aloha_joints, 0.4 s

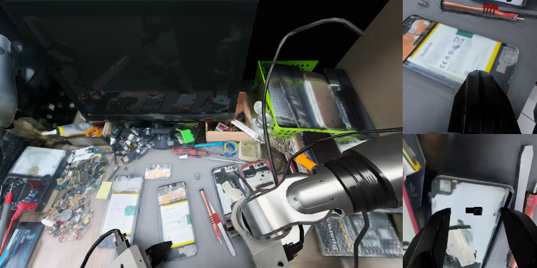R joints -86 -53 103 -44 -31 -7 66, 124 -78 21, -1 -1 -100, -37 93 0, 46. L joints 54 42 -8 -42 -1 -5 -22, 78 75 17, 50 -69 -52, -81 -58 0, 0. Camera 104 5 426, 51 0 -86, 1 -100 0
[0.945, 0.741, -0.133, -0.738, -0.015, -0.080, -0.390, 0.00, -1.499, -0.931, 1.792, -0.775, -0.549, -0.124, 1.146, 0.56]

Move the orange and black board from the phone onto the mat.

[0.945, 0.741, -0.133, -0.738, -0.015, -0.080, -0.390, 0.00, -1.600, -0.678, 1.657, -0.598, -0.318, -0.043, 1.227, 0.95]
